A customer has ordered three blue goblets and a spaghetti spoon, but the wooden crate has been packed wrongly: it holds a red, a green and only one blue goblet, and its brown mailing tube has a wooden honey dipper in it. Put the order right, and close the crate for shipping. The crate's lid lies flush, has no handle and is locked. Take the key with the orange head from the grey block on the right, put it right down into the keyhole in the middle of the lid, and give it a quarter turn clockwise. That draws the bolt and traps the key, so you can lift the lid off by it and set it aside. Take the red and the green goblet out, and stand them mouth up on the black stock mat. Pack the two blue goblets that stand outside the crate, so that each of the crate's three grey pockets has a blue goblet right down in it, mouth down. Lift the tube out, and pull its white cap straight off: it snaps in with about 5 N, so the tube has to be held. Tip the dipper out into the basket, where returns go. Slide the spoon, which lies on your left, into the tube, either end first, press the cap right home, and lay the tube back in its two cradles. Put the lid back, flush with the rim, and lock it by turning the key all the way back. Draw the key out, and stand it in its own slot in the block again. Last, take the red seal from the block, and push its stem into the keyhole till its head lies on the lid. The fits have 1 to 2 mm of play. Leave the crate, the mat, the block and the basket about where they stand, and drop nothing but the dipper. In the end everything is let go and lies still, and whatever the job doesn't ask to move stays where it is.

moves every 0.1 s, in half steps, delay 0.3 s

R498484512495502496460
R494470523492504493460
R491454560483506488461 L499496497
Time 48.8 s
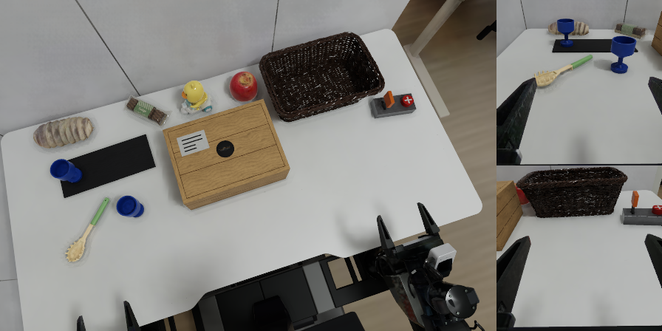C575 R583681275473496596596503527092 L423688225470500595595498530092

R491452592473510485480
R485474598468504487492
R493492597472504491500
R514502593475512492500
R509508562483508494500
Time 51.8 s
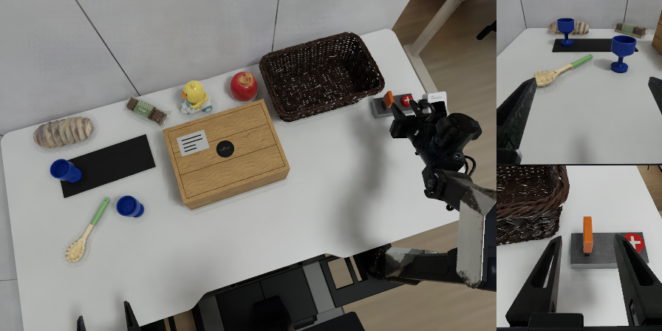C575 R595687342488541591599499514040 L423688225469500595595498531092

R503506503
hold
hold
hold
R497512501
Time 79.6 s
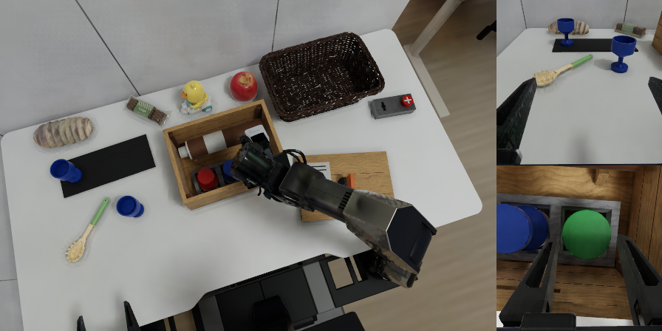C575 R506697308479584551592499539046 L423688225469500595595498531092

R498514508
R498514506
R499508504500500500460
R502506501500500500460
R502502501500500500461
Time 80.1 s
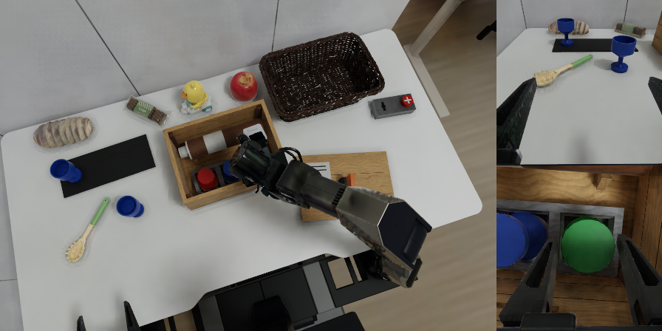C575 R505700310479584551592499539046 L423688225469500595595498531092

R500502500500500500461
R502502501500500500461
hold
hold
hold
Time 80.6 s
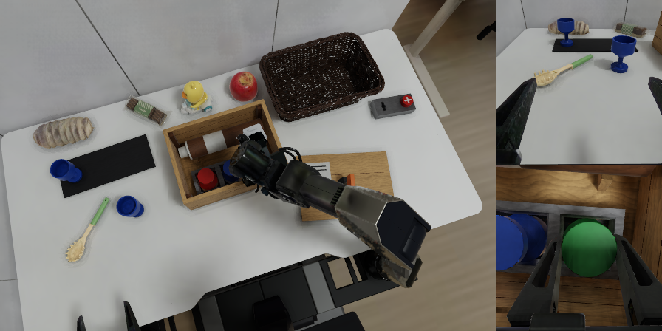C575 R505700310479584551592499539039 L423688225469500595595498531092

hold
R500492500 L503490505502504494476
R500482500 L508480509504506489476
R500460500501500504490 L513460519506512481486
R500444500 L513446525507514473500
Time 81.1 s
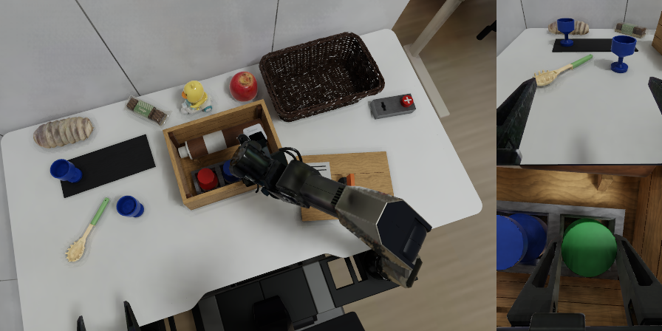C575 R505700310479584551592500539039 L424688225470500595595497530082

R505424504499500516490 L516442535506518468500
R509408503495500528490 L517444539506520468500
R513398506494502538490 L515448543504518470500
R510396508494502542490 L519450546502520469500
R501414504493504542490 L513452551502516467500
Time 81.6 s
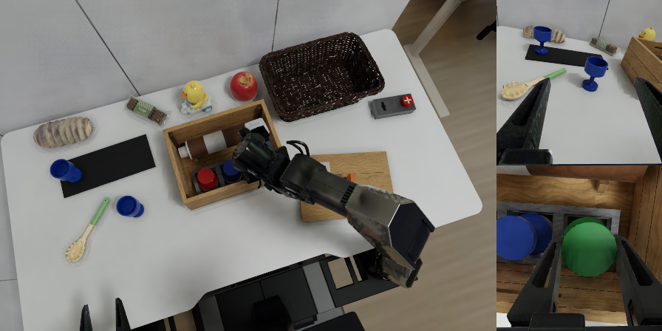C575 R506691310473585546592508539039 L427676231482499598594471517068

R491428501493504540490 L514452553502518467500
R474450496491502539490 L517460556500520468500
R465462493491502539490 L512462559498516468500
R458472488490500537490 L515468564496518467500
R455474483490500537490 L519468565498520468500
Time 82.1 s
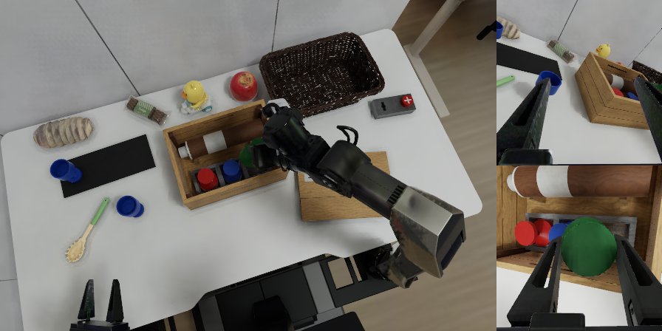C575 R503675310446575539584542535039 L431664243498499600583444501068

R453474484489500539490 L516476566495518469500
R453476482490500537490 L517480569495518469500
R452478480490500537490 L519484571494520468500
R451480477490498537490 L521490572492520468500
R451480477490498537490 L518496573492518468500
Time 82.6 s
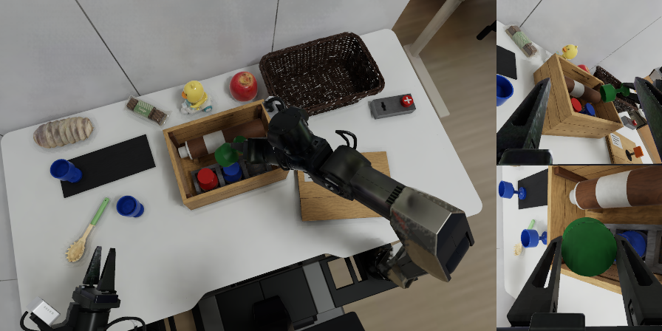C575 R492670309425557534566570527039 L435656258513499599562422491068

R450480479488498536490 L520500574491518470500
R448482479488498536490 L522508575489518469500
R447486481489498534490 L524512573489518469500
R447492481489498534490 L523520571488518471500
R451492482490498530490 L521522564488518473500
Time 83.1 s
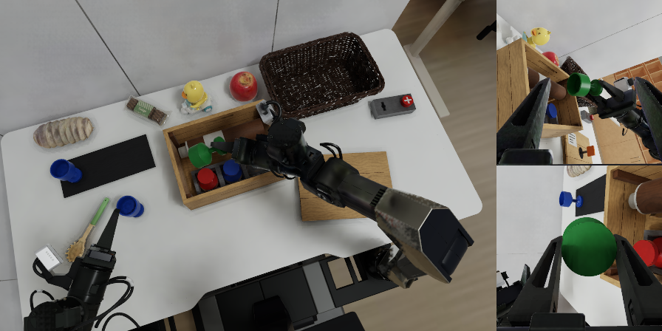C575 R481664306410532530538591518039 L440654275529500596534407489068

R465498484492498518490 L517518545491512482500
R473500487494498517490 L513514536494508487500
R477494488496500520490 L515514530494510485500
R477498486495500515490 L514512528496510488500
R479500487494498511490 L511516525493506489500
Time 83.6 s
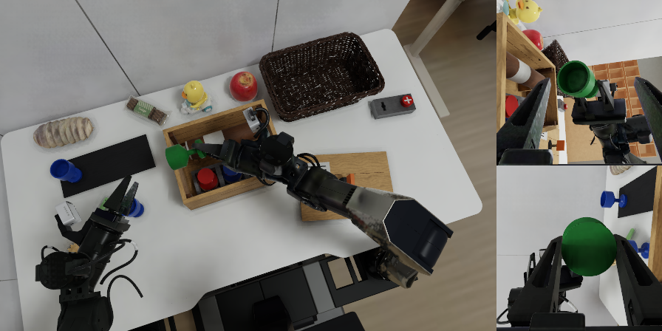C575 R472662304405512528516598511039 L444659289540501592513401496068

R483496488497498509490 L508510520496504492500
R487494489499498508490 L506504513499504496500
R487496487497498509490 L506506513497504495500
R487496487497498509490 L508506513497504495500
R487498489497498509490 L508508513497506495500
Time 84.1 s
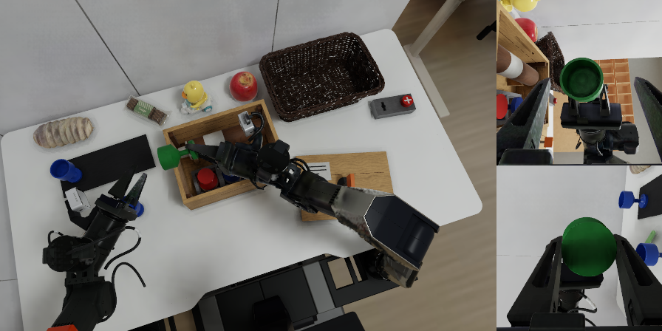C575 R469662303404504528506600508039 L446661293544500590505400498068

R487496489497500509490 L508510513496506494500
R489498490498500506490 L504506508
R491496489 L503500503
R495494490
R497492491
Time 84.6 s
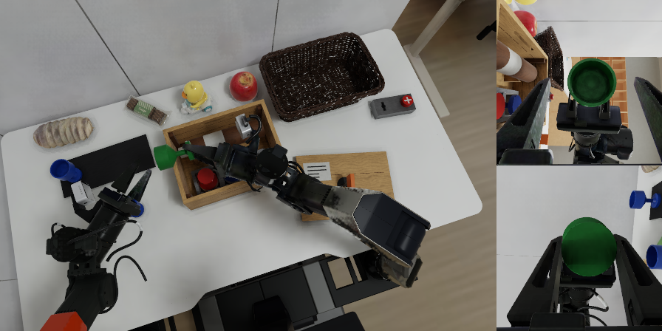C575 R467663303404498529500600505039 L447662296547501588500400501068

R497490491
R496490492
R496492492
R497494495
R499496497
hold
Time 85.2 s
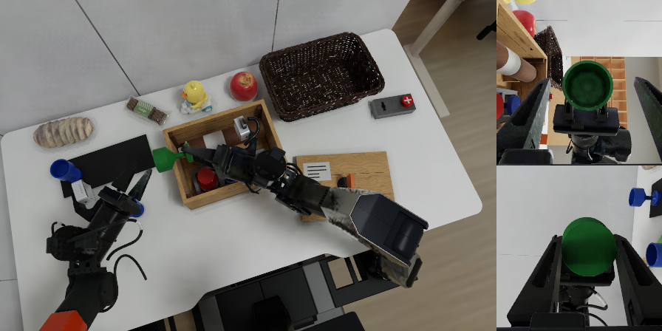C575 R466663302404498528500600504039 L448662296547501588500400501068

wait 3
L505502504
L510502508
L518502514501500498500
L522500516
L523502514
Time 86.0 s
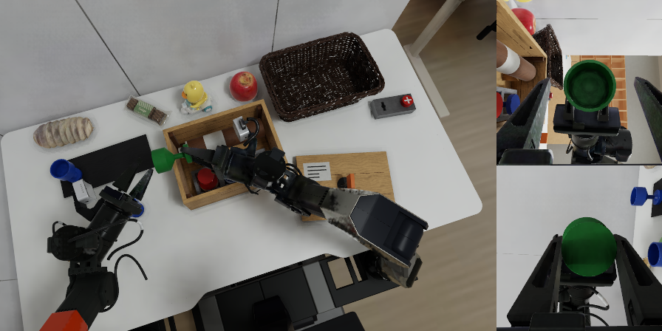C575 R466663302404498528499600505039 L449662296548501588500400501068

L520500511503502499492
L516500509503502499492
L512502508500500500495
L513498506
L509498505
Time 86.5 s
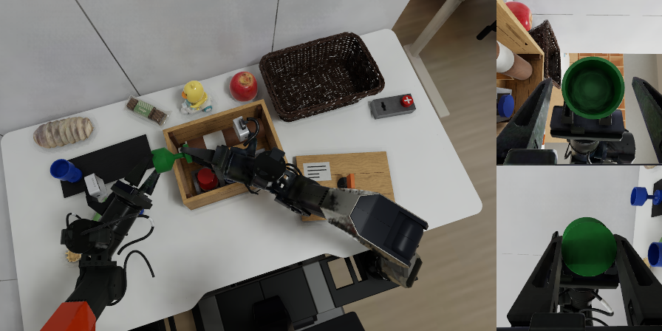C575 R466663302404498528499600505039 L454663299549500587499400500061

L509502505
L509504505
L507502504498500499460
L501500503500498500460
L499500502500498500460
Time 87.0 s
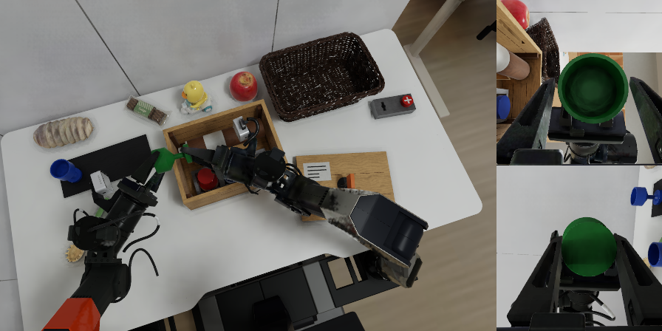C575 R466663302404498528499600505039 L457662300549500587499400500061

L499502502500498500460
L497502501500498500460
hold
hold
hold
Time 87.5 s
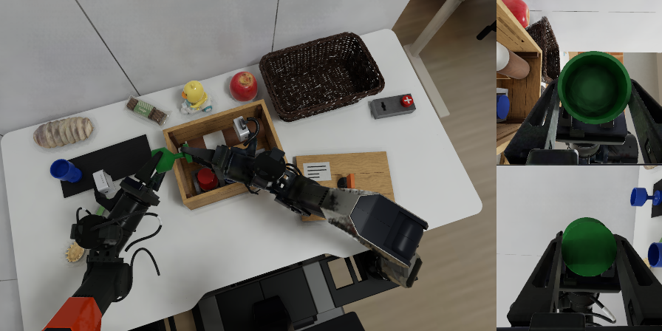C575 R466663302404498528499600504039 L457662301549500587499400500050

hold
R500500500500500500515
R500500500500500500515
R500500500500500500513
L503498499
L503496497
L501496498
hold
L487500494
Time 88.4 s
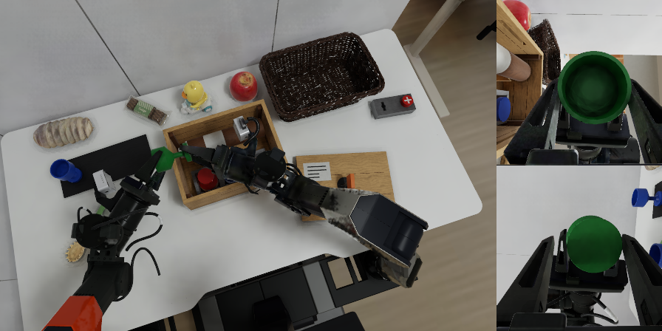C575 R466662302404497528499600505053 L457663301548500588499400501050

L476500490
L463502496499500510490
L458502499498500518490
L461506510495500528490
L467508518493500535490
L470504522493500535490
L470504520493500535490
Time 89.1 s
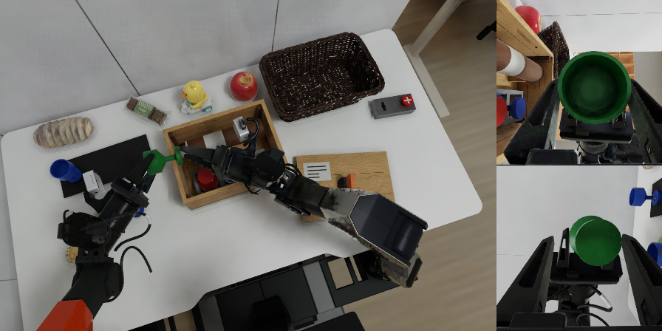C575 R466663302404498528499600504053 L450666301549509587512401504050

L472506520493502535490
L472506520491502535490
L470508522491500535490
L472510522493500535490
L474508523493502535490
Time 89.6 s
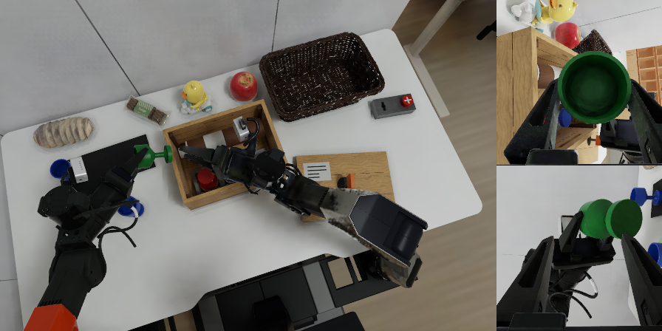C575 R466663302404498528499600504053 L444668305545530584544411509050

L476510522492502537490
L474508521492502537490
L474508521491502535490
L476508522493502535490
L478510522492502537490
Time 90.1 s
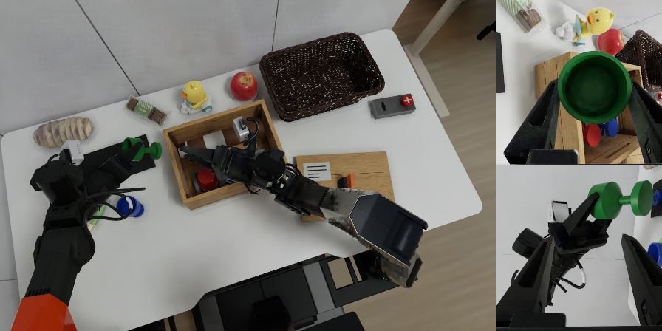C575 R466663302404498528499600504053 L437672309533550580572432513050

L479512520492504537490
L479510520493504535490
L477510520491502535490
L479510520492502537490
L479510520492504537490
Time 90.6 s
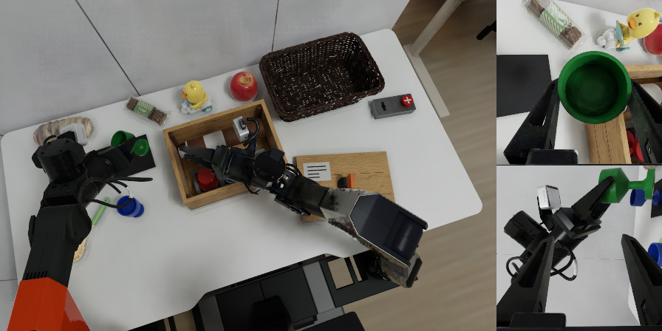C575 R466663302404498528499600504053 L431675314515563576590460515050

L479512520493504535490
L481524519493502529490
L487538515494502525490
L495548509495502515490
L499548502496502505490
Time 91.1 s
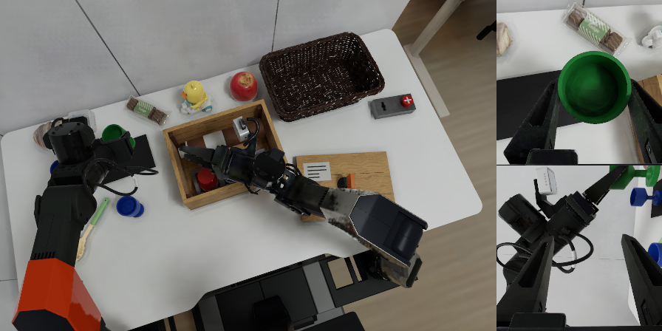C575 R466663302404498528499600504053 L424679319495570571598492515050

L501544498
L499536497
L499528497
L499518497
L499514497
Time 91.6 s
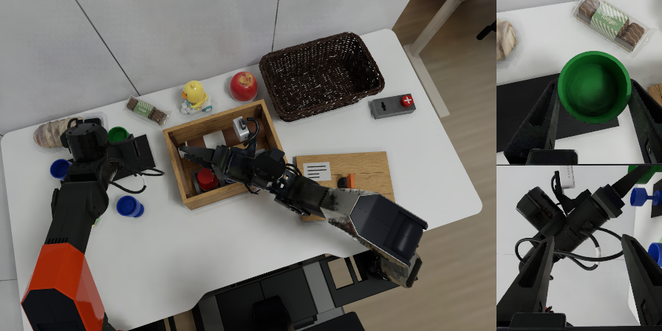C575 R466663302404498528499600504053 L423688320491571570599499514050

L498516499
L499518497
L501518498
L499518497
L498512499
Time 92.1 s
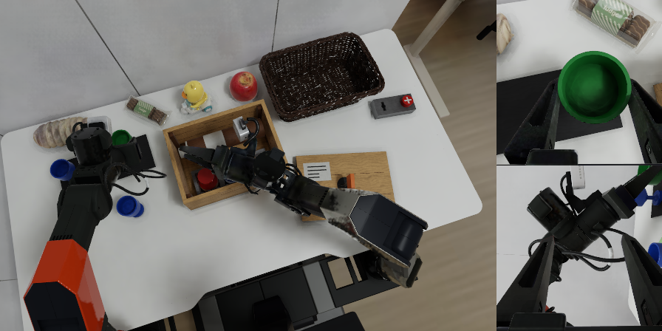C575 R466663302404498528499600504053 L423692320491571570599499514050

L499506497
L500502500
hold
hold
L501508498
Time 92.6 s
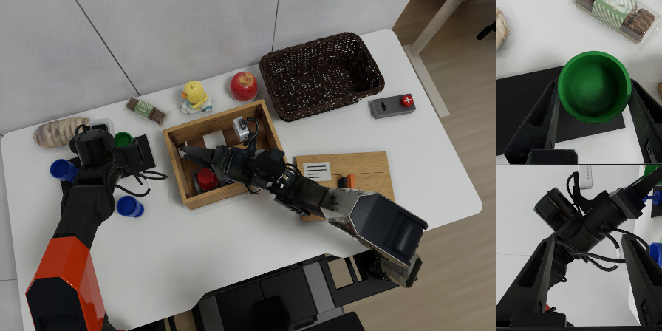C575 R466663302404498528499600504053 L423694320491571570599499514050

L501514498501500503490
L499522496
L501524496
L503524497
L503520499
L503514499
L501512498
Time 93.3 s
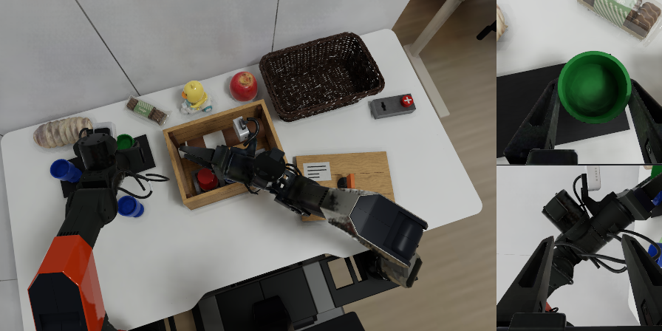C575 R466663302404498528499600504053 L423698320490570571599500514050

L501514498
L501514498
L501512498
L500508500
L502504501
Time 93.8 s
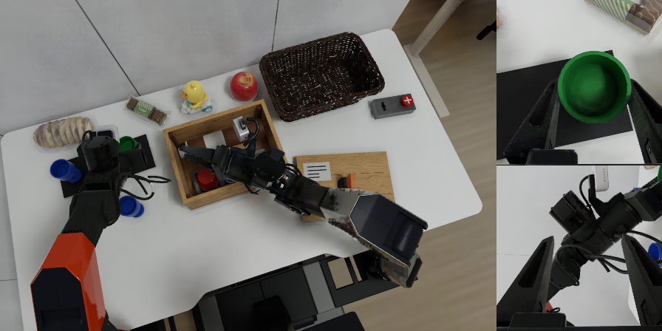C575 R466663302404498528499600504053 L423701320490570570599500514050

hold
hold
hold
L500502500499500502519
L500502500500500500519
L501502498498500499516
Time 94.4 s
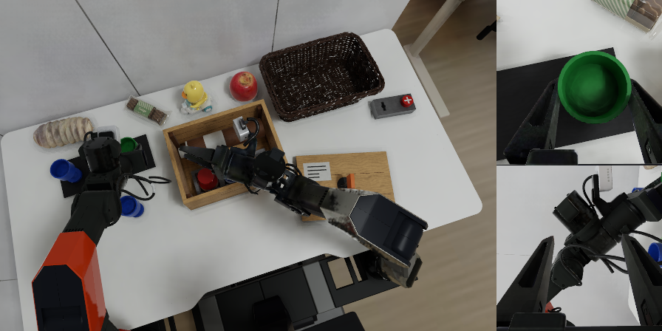C575 R466663302404498528499600504053 L423702320490570570599500514050

hold
hold
hold
hold
L502486494
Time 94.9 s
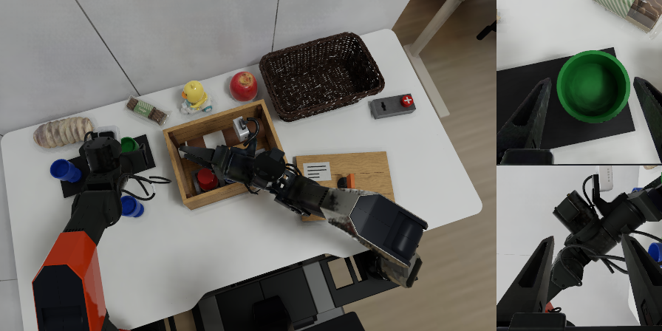C575 R466663302404498528499600504053 L423702320490571570599500514067

L502474486502498501500
L505452472
L506434456
L507450439
L507470429
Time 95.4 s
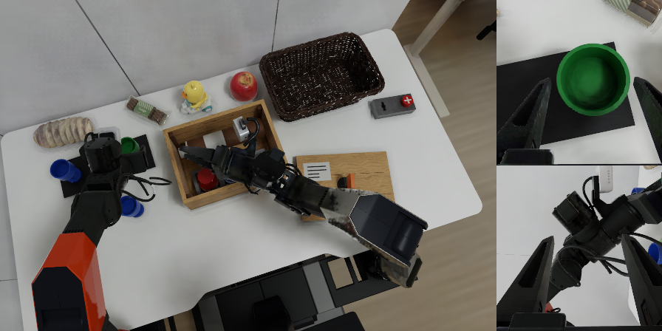C575 R466663302404498528499600504053 L424700317489571569599501515067

L505488432
L505494432
L507496429
L507498422
L504496449
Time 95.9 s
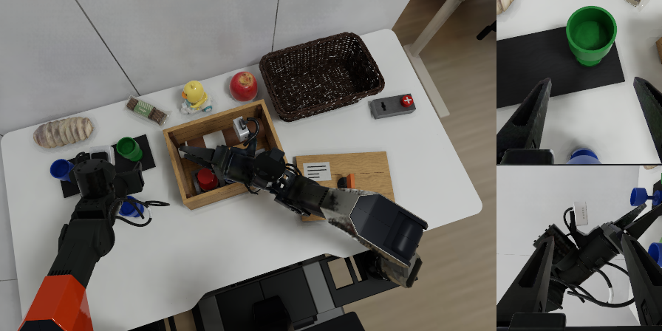C575 R466663302404498528499600504053 L425693302489571570599500515067

L505498453
L505498451
L504502449498500499500
L502496456
L503498465
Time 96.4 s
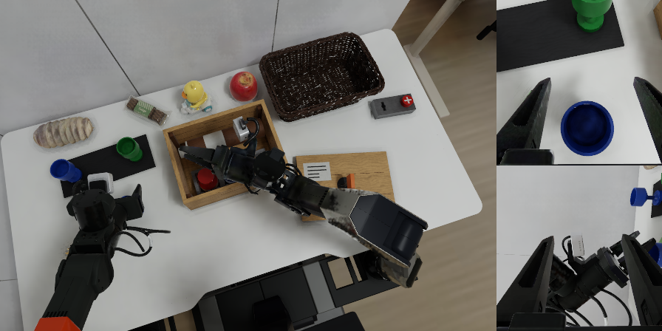C575 R466663302404498528499600504053 L427694288489571569599501515067

L502500475
L502500480
L502500482
L502500482
L502500482
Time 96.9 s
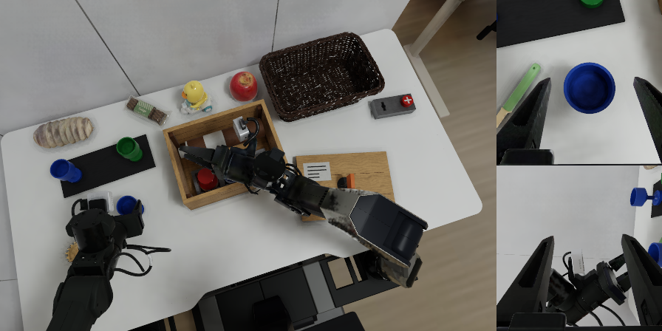C575 R466663302404498528499600504053 L427693281490571570599500514067

L500500481
L500500481
L500500487
L500500494
hold
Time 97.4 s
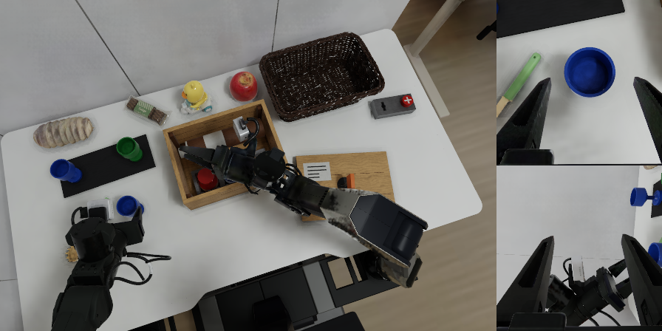C575 R466663302404498528499600504053 L428693277490571570599500514067

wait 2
L499510504
L498522508
L498532514
L497536516
L498532514
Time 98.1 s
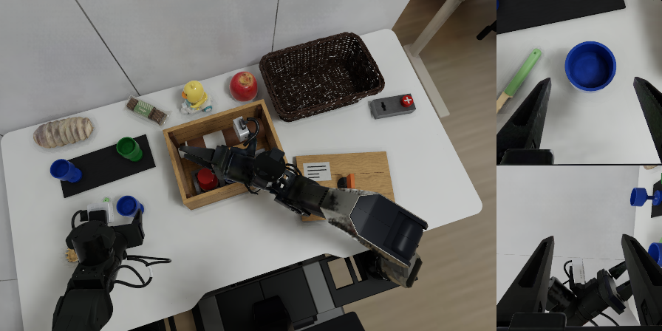C575 R466663302404498528499600504053 L428694277490570570599500514067

L498520508
L497514509498502499492
L498512512498502499492
L496512513500500500495
L496510513
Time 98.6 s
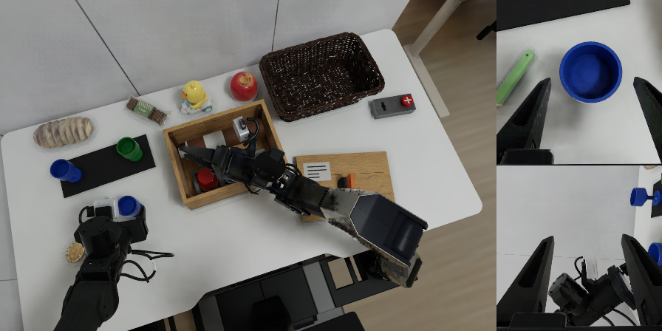C575 R466663302404498528499600504053 L427700279490571570599500514065

L497508509
L498510508
L498510508
L498506506
L497504503
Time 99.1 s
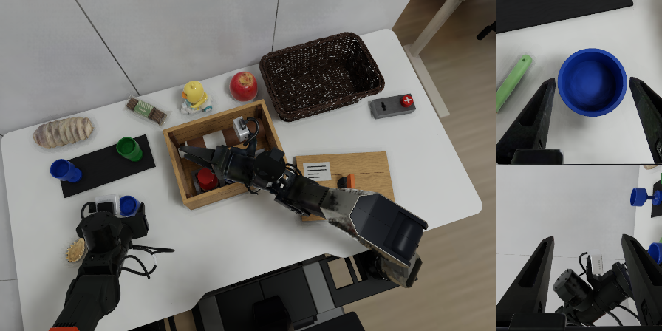C575 R466663302404498528499600504053 L427702282490571570599500514060

hold
hold
hold
hold
hold
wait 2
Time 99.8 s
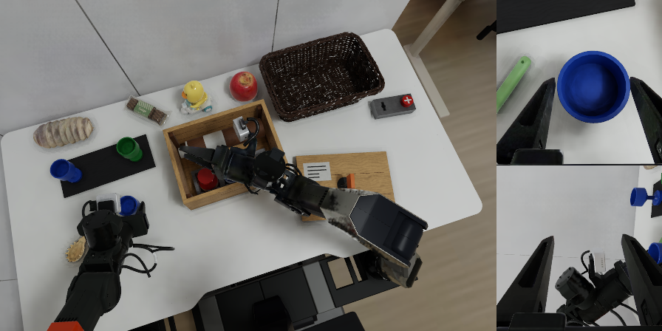C575 R466663302404498528499600504053 L427703282490571569599500514060

L500500500500500500460
L500500500500500500460
L500500500500500500460
L500500500500500500460
L500500500500500500460
hold
